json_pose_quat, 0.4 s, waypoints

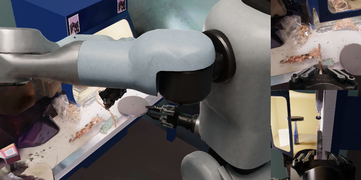R 443 -11 8, 82 57 0, 1 0 -100, 30. L 441 161 96, 41 4 -91, 10 -100 0, 7. Camera -420 566 877, 69 -41 -60, -52 -86 0
{"right": {"position": [0.443, -0.011, 0.008], "rotation": [0.627, -0.627, 0.324, -0.329], "gripper": 0.030}, "left": {"position": [0.441, 0.161, 0.096], "rotation": [0.011, -0.977, -0.048, -0.209], "gripper": 0.007}}

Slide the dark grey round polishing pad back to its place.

{"right": {"position": [0.423, -0.011, 0.010], "rotation": [0.570, -0.681, 0.352, -0.296], "gripper": 0.010}, "left": {"position": [0.442, 0.162, 0.096], "rotation": [0.011, -0.977, -0.049, -0.208], "gripper": 0.000}}
